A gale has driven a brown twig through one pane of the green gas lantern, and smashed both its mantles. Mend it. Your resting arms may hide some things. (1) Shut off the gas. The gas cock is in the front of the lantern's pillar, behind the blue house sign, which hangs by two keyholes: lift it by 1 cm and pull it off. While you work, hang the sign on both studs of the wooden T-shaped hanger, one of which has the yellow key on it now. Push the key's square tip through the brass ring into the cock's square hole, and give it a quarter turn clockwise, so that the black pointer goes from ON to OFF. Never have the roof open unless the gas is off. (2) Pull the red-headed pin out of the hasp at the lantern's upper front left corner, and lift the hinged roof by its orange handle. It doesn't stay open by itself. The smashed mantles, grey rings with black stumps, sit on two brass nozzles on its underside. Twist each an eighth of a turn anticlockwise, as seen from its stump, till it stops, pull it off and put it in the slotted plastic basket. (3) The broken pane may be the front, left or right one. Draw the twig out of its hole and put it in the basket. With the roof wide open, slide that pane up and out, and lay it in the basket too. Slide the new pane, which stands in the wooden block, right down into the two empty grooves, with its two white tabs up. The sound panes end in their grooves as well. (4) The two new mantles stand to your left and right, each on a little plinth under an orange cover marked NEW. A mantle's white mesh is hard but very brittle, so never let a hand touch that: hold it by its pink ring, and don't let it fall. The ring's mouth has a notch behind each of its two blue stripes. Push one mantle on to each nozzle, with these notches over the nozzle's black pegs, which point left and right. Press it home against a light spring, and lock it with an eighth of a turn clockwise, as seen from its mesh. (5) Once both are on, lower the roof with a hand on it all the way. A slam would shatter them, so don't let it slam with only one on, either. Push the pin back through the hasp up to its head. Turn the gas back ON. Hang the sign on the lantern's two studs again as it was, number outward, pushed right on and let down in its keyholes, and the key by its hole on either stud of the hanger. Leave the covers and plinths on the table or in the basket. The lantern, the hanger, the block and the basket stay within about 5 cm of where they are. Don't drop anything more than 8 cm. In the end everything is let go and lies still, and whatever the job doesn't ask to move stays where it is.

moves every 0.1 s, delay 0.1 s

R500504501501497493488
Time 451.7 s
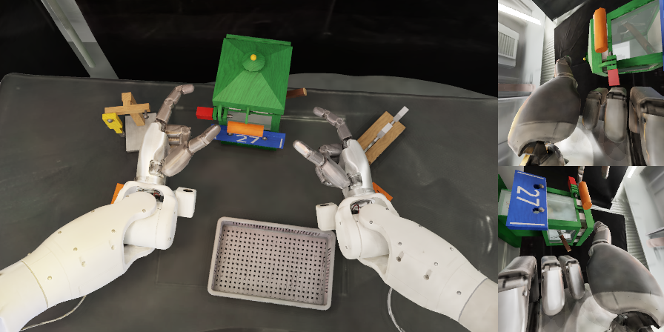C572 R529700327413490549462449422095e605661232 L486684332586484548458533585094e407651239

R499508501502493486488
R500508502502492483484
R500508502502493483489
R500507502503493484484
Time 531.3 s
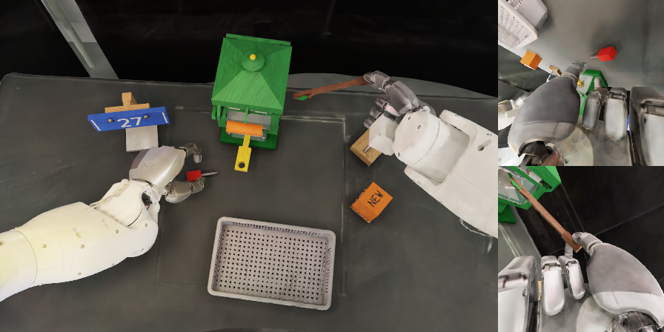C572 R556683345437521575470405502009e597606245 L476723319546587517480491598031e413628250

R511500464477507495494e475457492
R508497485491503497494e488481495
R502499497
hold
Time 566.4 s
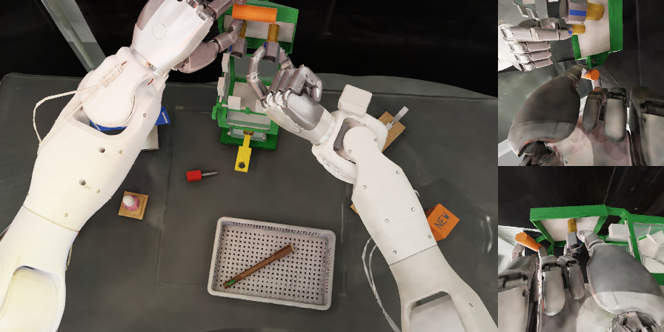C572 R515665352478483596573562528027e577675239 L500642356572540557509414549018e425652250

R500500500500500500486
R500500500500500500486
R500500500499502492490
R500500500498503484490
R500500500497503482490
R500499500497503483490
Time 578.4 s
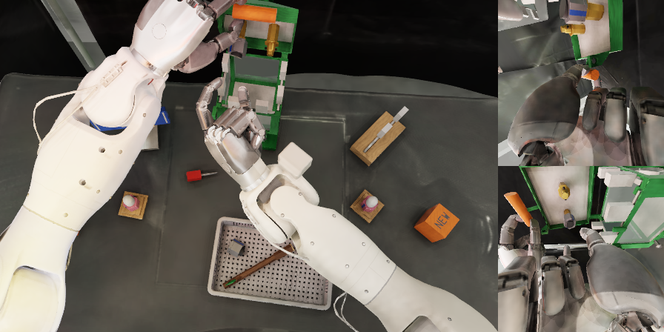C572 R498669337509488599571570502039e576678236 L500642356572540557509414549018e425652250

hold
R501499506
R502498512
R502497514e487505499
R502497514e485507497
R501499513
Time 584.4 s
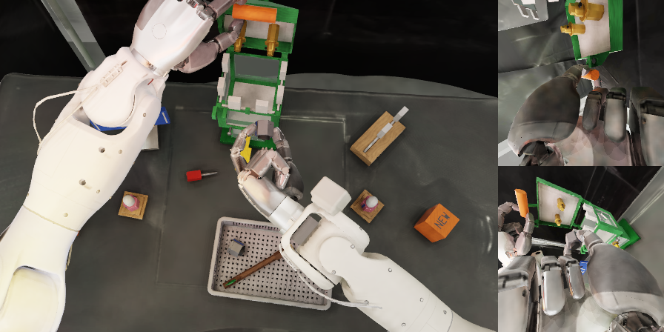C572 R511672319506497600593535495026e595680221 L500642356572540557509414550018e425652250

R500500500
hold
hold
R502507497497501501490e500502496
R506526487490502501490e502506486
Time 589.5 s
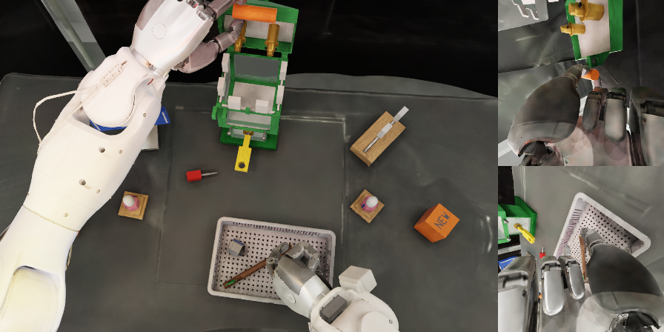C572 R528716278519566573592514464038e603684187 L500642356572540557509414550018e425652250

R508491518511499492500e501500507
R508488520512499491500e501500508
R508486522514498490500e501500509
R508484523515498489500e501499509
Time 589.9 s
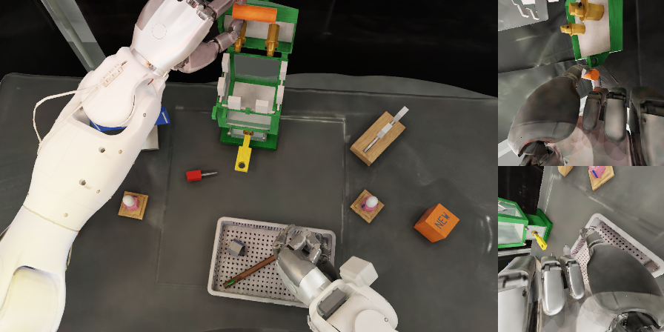C572 R531712284524552582594509466038e603684189 L500642356572540557509414550018e425652250

R508482523516498488500e501499509
R507480523517497488500e501499510
R505478522518497487500e501498510
R504475522519497485500e501498512
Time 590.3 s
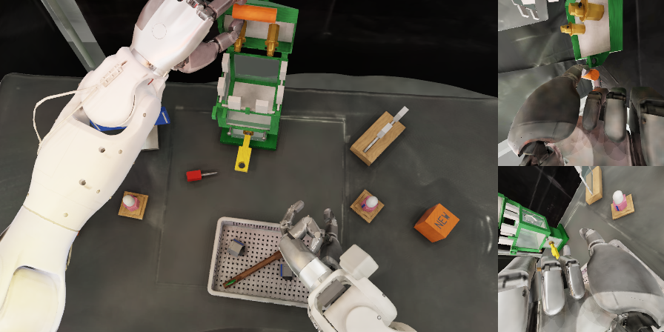C572 R534703295528522593596499471038e603683193 L500642356572540557509414550018e425652250

R502473521519496484500e501498512
R501472519519495484500e502497512
R498471517520495483500e502497512
R496471516520495481500e501497513
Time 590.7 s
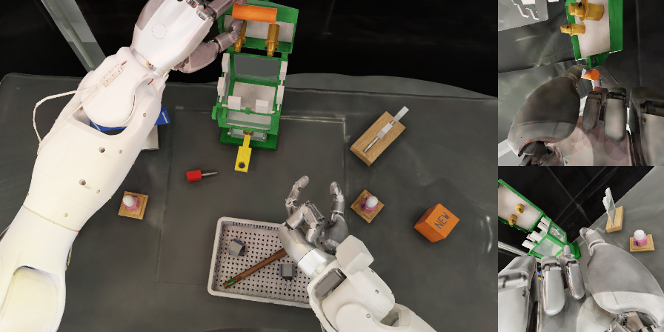C572 R535693302525492597596486474038e604682198 L500642356572540557509414550018e425652250

R494471514520494481500e502496513
R491471511521494480500e502495513
R489473508521494479500e502495513
R487475507520493478500e502495512
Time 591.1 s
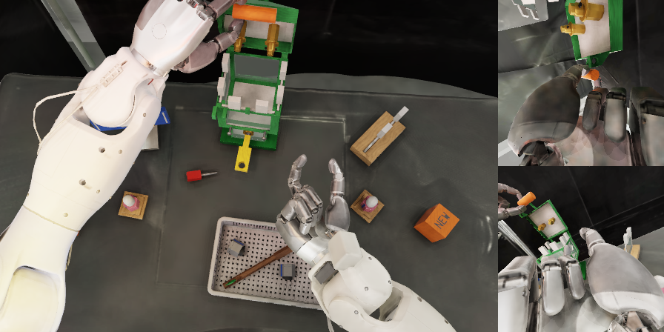C572 R531680308507453588590465474038e604680204 L500642356572540557509414550018e425652250

R485477505520493477500e502494513
R484480503520494476500e502494513
R484484502519495476500e502494513
R483487501518495475500e502493513
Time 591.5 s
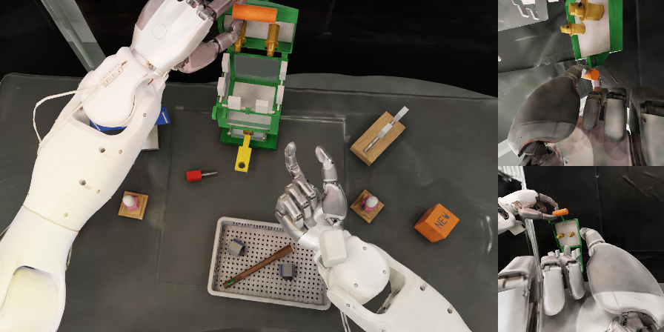C572 R524671309478431569577444468038e605678209 L500642356572540557509414550018e425652250

R483491501518494474500e502492513
R484495501518495474500e502492512
R485499501518496474500e502492512
R486502501517496474500e502492512
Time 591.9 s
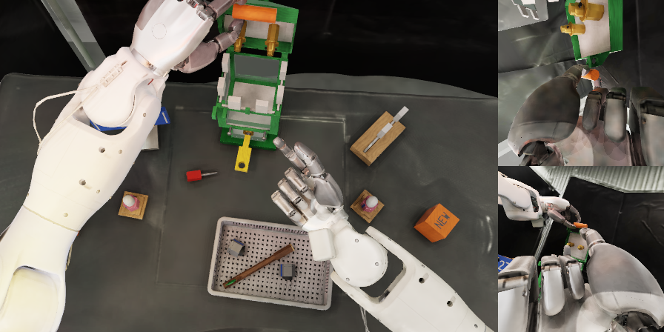C572 R517668309446429546555429455038e606675215 L500642356572540557509414550018e425652250

R489505503517497474500e502492511
R491507505517498473500e502491511
R493509506516499473500e502491510
R497511507515499474500e502491510
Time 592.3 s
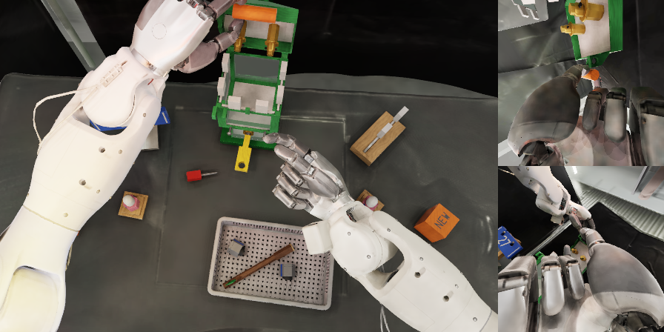C572 R512672310419447526528427437038e607671219 L500642356572540557509414550018e425652250

R500512509515500475500e502491509
R502512511515501475500e502491509
R504512512514501476500e502491509
R507512514514502476500e502491508
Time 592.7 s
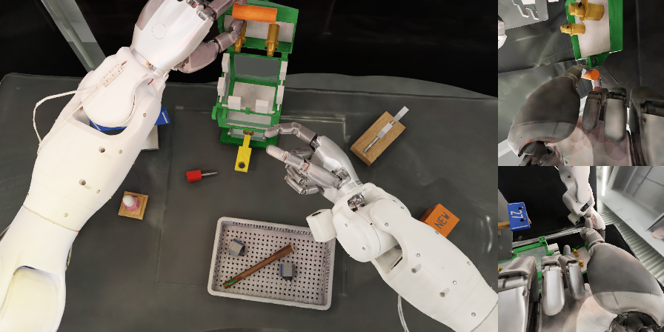C572 R513677314404476517502438422038e607667223 L500642356572540557509414550018e425652250

R509511515514502477500e502491507
R511509515513502478500e502491507
R513507516512503479500e502491506
R514506516512503481500e502492506
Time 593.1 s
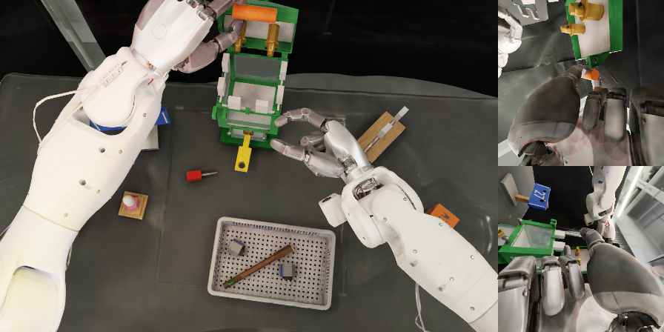C572 R517682321402506518481458411038e608664226 L500642356572540557509414550018e425652250

R514505516512503482500e501492506
R514504515511503482500e501492505
R515502515510503484500e501493504
R515500514510503485500e501494504
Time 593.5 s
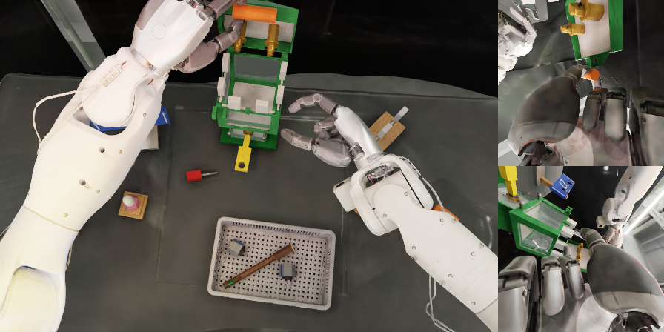C572 R523684327407528525469481407038e608660229 L500642356572540557509414550018e425652250

R513500513509502486500e501494504
R512499512508502488500e501494504
R511498511507502490500e501495503
R510498509506502491500e501496502
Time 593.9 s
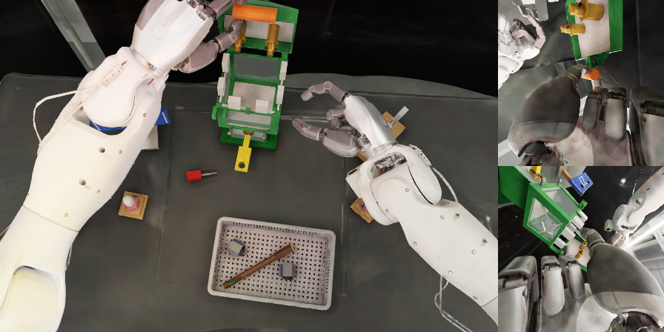C572 R529684333415542532465500406038e609658230 L500642356572540557509414550018e425652250

R509498507505502493500e501497502
R507499506504502495500e501497501
R505499505503501496500e500498501
R503499503502500497500e500499501
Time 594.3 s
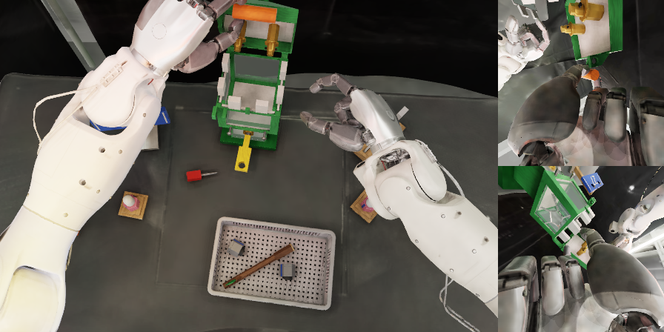C572 R533684336420547537463510408038e609657231 L500642356572540557509414550018e425652250

Re500500500
hold
hold
hold
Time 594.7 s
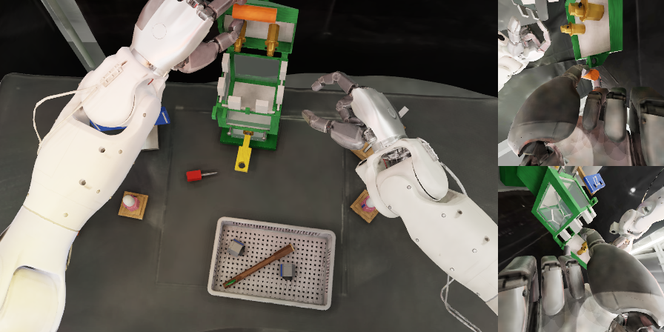C572 R533683336421548538463512408039e609657231 L500642356572540557509414550018e425652250

hold
R494502502
R489503504
R487503505
R487503506
R487504505
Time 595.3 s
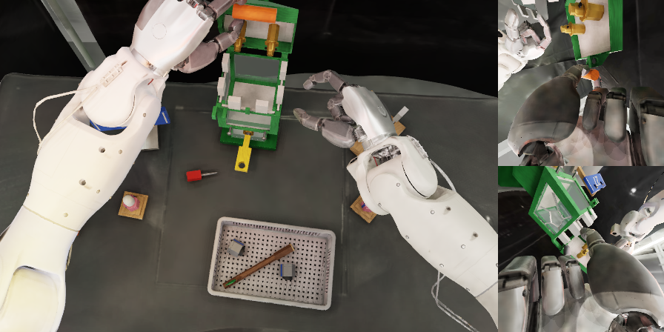C572 R529685338421548538463512408039e606658233 L500642356572540557509414550018e425652250

R487504505
R491502504
R490502504
R489503505
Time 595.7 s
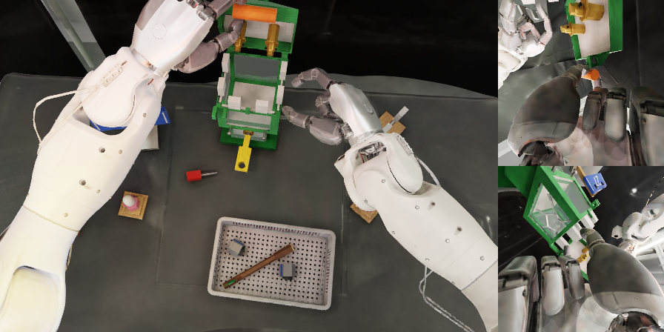C572 R524686340421548538463512408039e603659236 L500642356572540557509414550018e425652250

R492502503
R492501504
R489502506
R491502504
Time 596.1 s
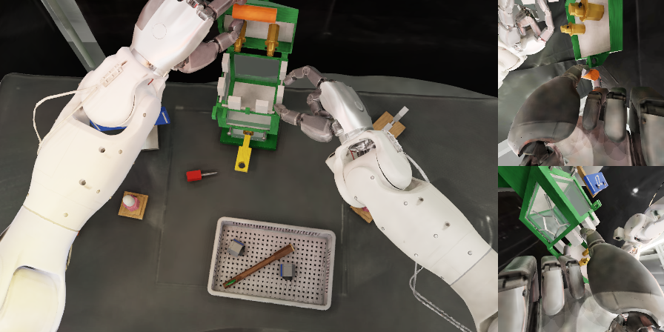C572 R520687342421548538463512408039e600660238 L500642356572540557509414550018e425652250

R497501501500500501460
R500500500500500501460
R500499500500500500482
R500499500500500500482
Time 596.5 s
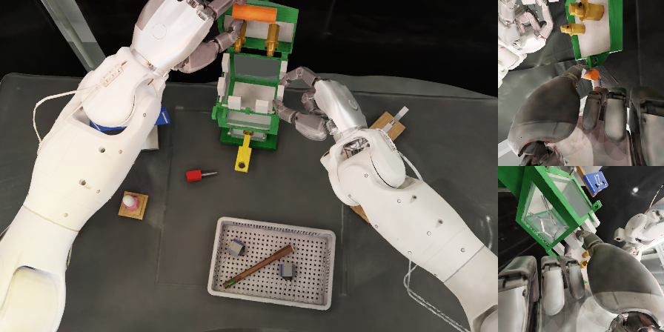C572 R519688342421548538463511408021e598661239 L500642356572540557509414550018e425652250

R500499500500500500482
R500495500
R500490500
R500486500
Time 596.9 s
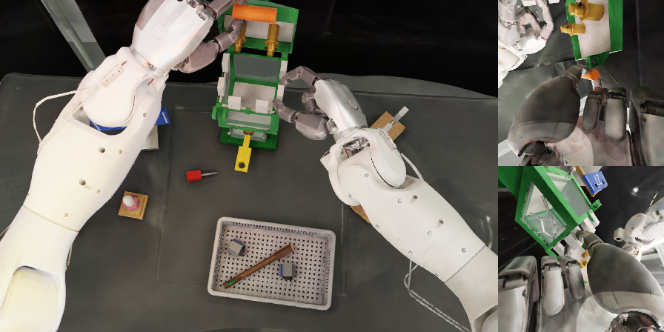C572 R519687342421548537463511408021e598660239 L500642356572540557509414550018e425652250

R501485500
R501484501
R500485501
R500485500
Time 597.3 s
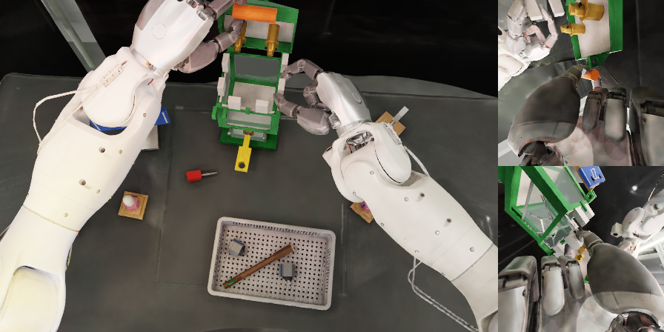C572 R519681342421548537463511408021e600658239 L500642356572540557509414550018e425652250

R501485500
R501485501
R500486501
R500485500
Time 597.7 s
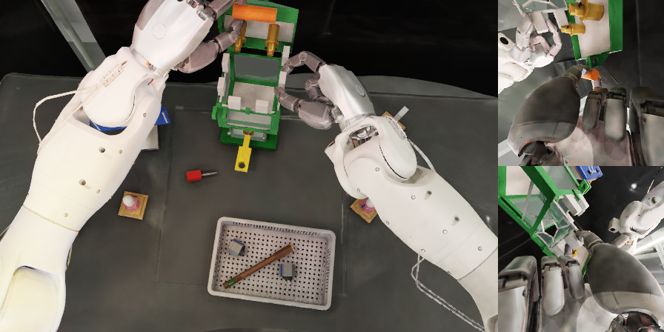C572 R519675342421548537463511408021e601656239 L500642356572540557509414550018e425652250

R501485500
R501485500
R500485500
R500485501
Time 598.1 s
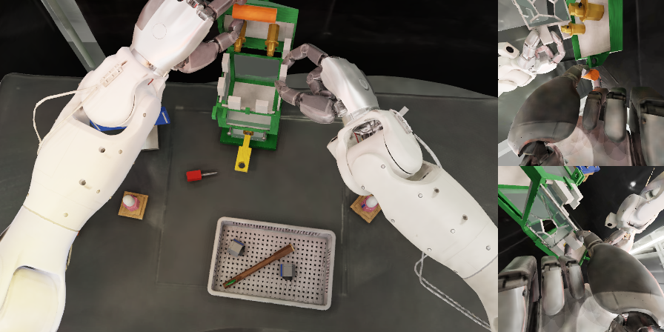C572 R519669342421548537463511408021e602654240 L500642356572540557509414550018e425652250

R501485501
R500489496
R499492492
R499495493
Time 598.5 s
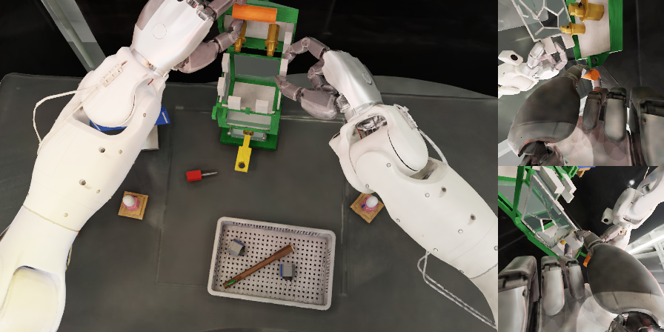C572 R519664341421548537463511408021e603652240 L500642356572540557509414550018e425652250

R500497495
R500498495
R500499496
R500499496
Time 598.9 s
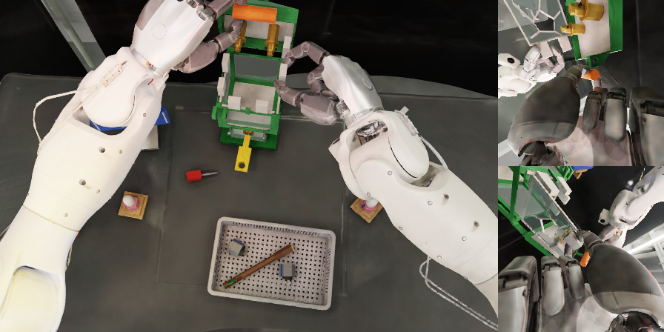C572 R518663339421548537463511408021e604652239 L500642356572540557509414550018e425652250

R500498496
R500499497
R500494497
R500488496
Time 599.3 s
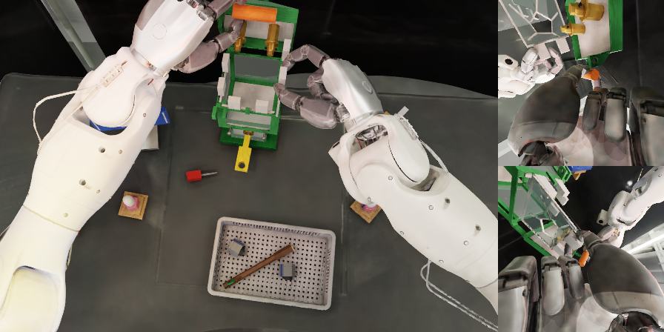C572 R518662337421548537463511408021e605652238 L500642356572540557509414550018e425652250

R500490497
R500496499
Re502495501
Re502495501
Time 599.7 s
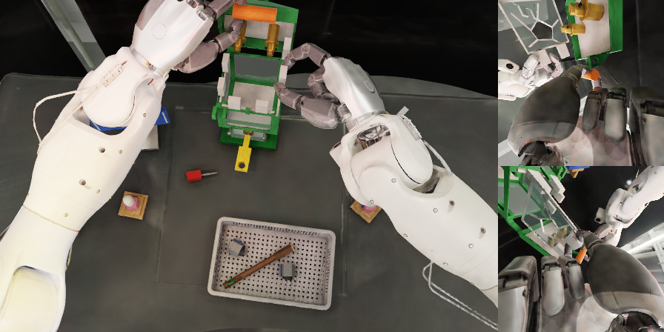C572 R518660336421548537463511408021e606651238 L500642356572540557509414550018e425652250

hold
hold
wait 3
R498501496502498497490e502498499
R493503486507494489490e506491498
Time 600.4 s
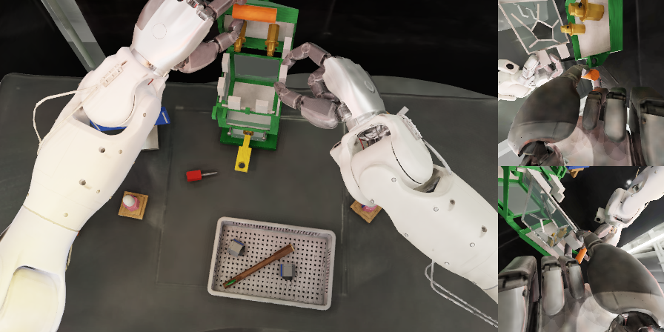C572 R518659336421548537464512408021e607649238 L500642356572540557509414550018e425652250

R490508474512488480490e510482497
R491514465514484473490e514476494
R496522458515482469490e516473491
R503528455515481468490e516472488
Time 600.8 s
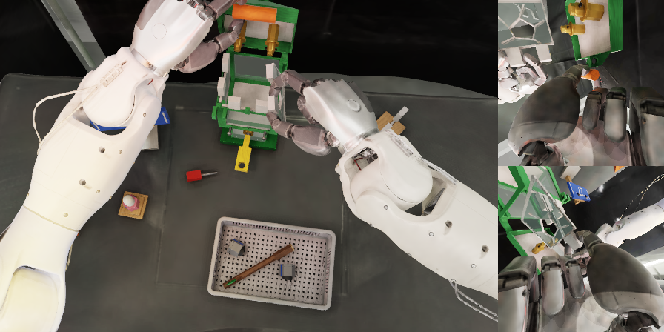C572 R514664324432566533490537408021e611642236 L500642356572540557509414550018e425652250

R510531457513482470490e516474486
R514529462510485474490e513479485
R514523470507489480490e510485487
R510513482503494488490e506491492
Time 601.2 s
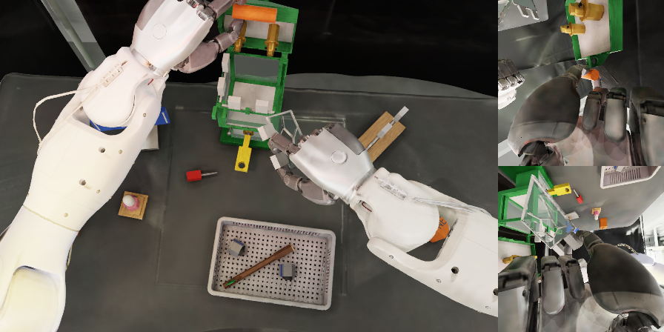C572 R518676307455583533531548418021e617632231 L500642356572540557509414550018e425652250

R505504494501498496490e503496496
R501501499
hold
hold
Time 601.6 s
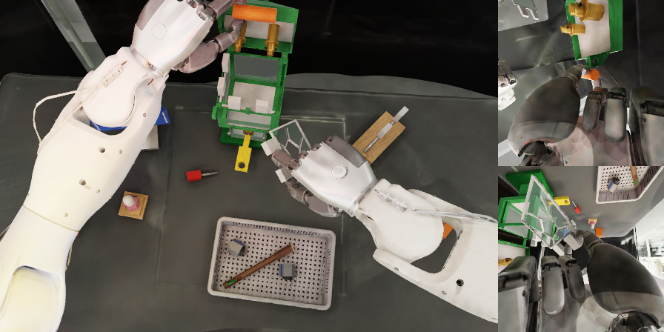C572 R520678304460586533537548420021e618630229 L500642356572540557509414550018e425652250

hold
R494506491501495497490e499498502
R482521467503481489490e495492508
R475538440505466480490e490484514
R485551423505457474490e487478517
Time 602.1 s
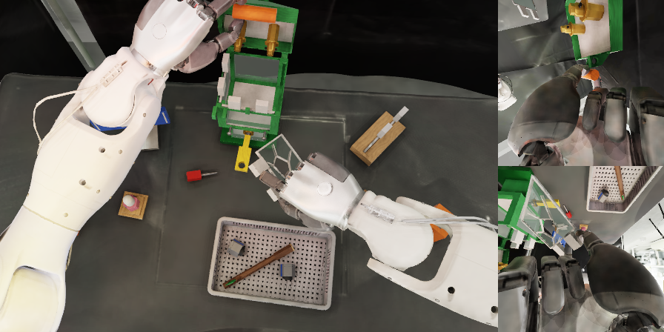C572 R515685294464589528558545431021e616627231 L500642356572540557509414550018e425652250

R504555420504456472490e486475515
R520547434503462475490e487477512
R520529460501476483490e492485507
R509510486500491493490e497494502
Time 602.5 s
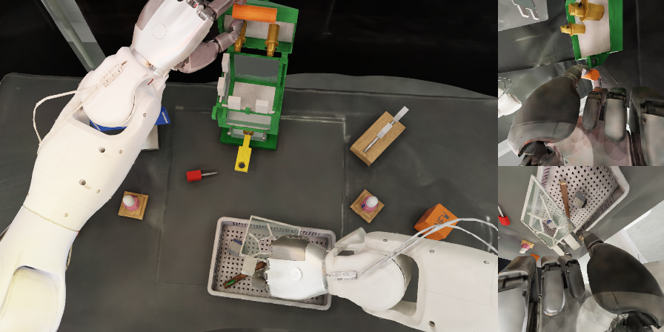C572 R517704265486597518596518479021e611619237 L500642356572540557509414550018e425652250

R502502498
hold
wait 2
R500506500
R500512499
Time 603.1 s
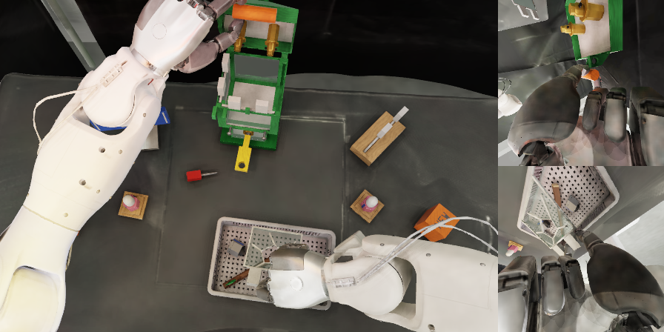C572 R518706263489598517598514484021e611618237 L500642356572540557509414550018e425652250

R500514499
R499514499501501500490
R499514499e491499509
R500510499e491495508
